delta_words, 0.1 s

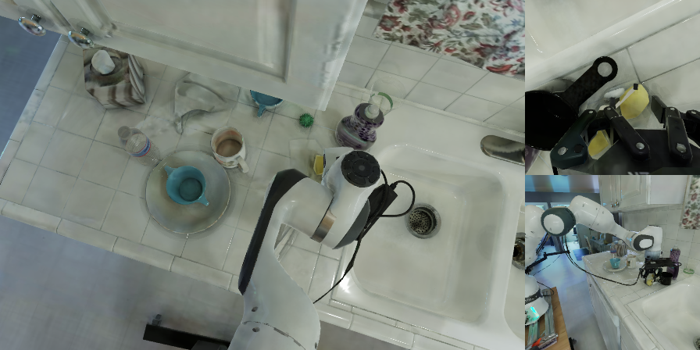R 169 959 148, 1 100 -1, -67 0 -74, 56. Camera 1191, 0 97 22, 100 0 0

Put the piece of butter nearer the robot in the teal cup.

R down 1 tipaway 0 open 1
